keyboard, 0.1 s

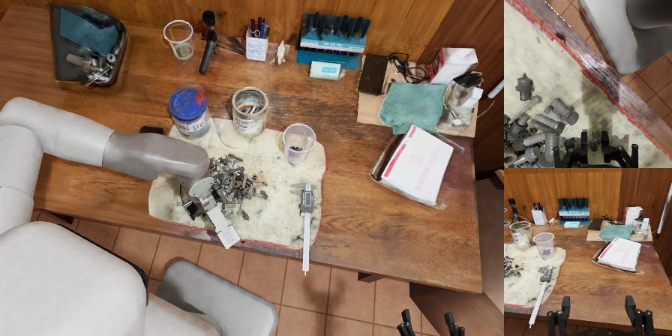R 319 700 4, 5 27 96, 100 2 -6, 70. L -122 927 279, 1 100 -1, -81 0 -58, 17. Camera 949, 0 92 40, 100 0 0

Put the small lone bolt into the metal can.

L> f3
